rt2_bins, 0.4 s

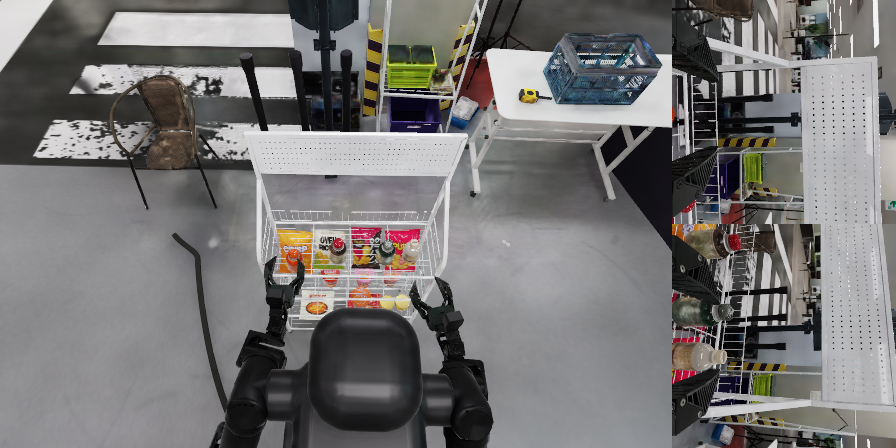R 395 -226 226, 96 25 -10, 25 -97 0, 69. L 438 232 262, 100 0 -6, 0 -100 -3, 69. Camera -81 36 1362, 51 3 -86, 5 -100 -1

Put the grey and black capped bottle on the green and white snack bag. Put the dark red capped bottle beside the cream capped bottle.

0 161 153 112 121 156 135 77 147 94 106 127 154 111 76
